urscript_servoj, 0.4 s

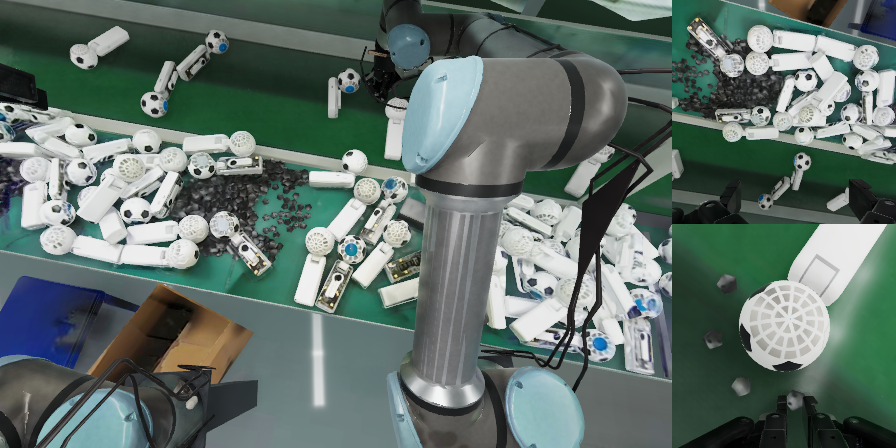R joints 89 -43 70 -117 -90 -25, 762 -182 22, 0 1 -100, -41 91 1, 16. L joints 72 -126 111 -102 -82 -17, 373 361 434, 48 0 -88, -1 100 -1, 88. Camera 69 -2 760, 39 -5 -92, -5 -100 3
servoj([1.5543, -0.7540, 1.2240, -2.0454, -1.5676, -0.4309]) # right
rq_move(209) # right
servoj([1.2498, -2.2025, 1.9341, -1.7808, -1.4268, -0.2908]) # left
rq_move(0) # left

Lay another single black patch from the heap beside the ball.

servoj([1.5545, -0.7474, 1.2251, -2.0510, -1.5677, -0.4306]) # right
rq_move(255) # right
